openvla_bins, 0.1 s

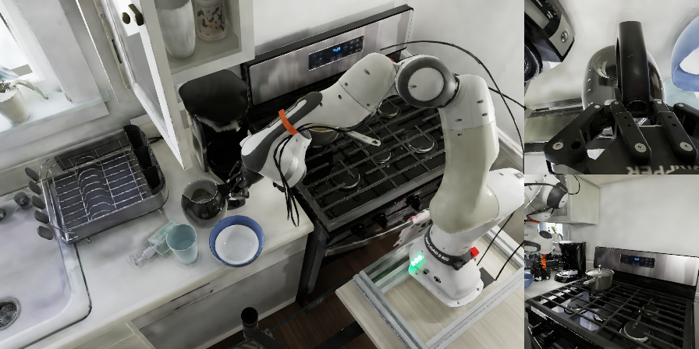R -111 55 1285, -64 52 57, 13 80 -58, 29. Camera 1180, 0 -59 -81

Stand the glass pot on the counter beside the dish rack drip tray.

129 129 129 128 128 127 146
